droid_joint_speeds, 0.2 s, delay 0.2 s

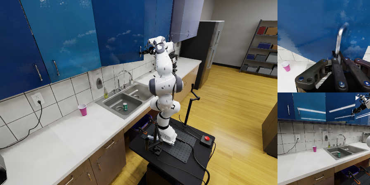R joints -67 -45 10 -129 77 112 102, 418 -215 660, 96 8 -28, 9 -100 0, 8. Camera -358 853 977, 52 -69 -51, -80 -60 0

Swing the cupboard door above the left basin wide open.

[0.02, -0.34, -0.20, -0.15, -0.16, -0.28, 0.12, 1.00]
